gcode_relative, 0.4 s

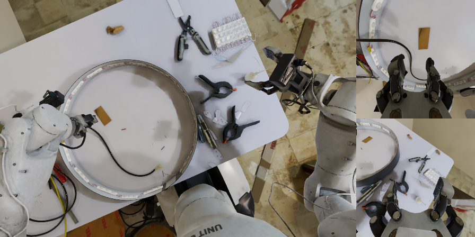R 392 -312 227, 74 50 -46, 62 -77 17, 98. L 455 266 102, 3 2 -100, 18 -98 -1, 52. Camera 341 -40 759, 0 0 -100, -40 -91 0

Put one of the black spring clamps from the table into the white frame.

T1 G91 G1 X-64.0 Y28.3 Z-26.7 A-14.6 B10.3 C24.4 S97.9
T2 G91 G1 X-9.5 Y85.4 Z46.2 A0.0 B-0.1 C-0.1 S52.9
